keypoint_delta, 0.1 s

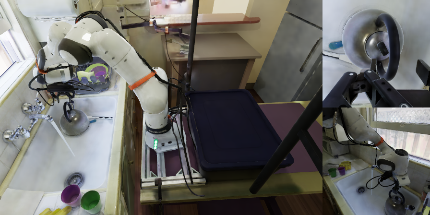R -634 775 906, -20 98 -6, -95 -21 -24, 64. Camera 862, 0 67 74, 100 0 0

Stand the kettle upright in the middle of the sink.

R496521500498499501506501503
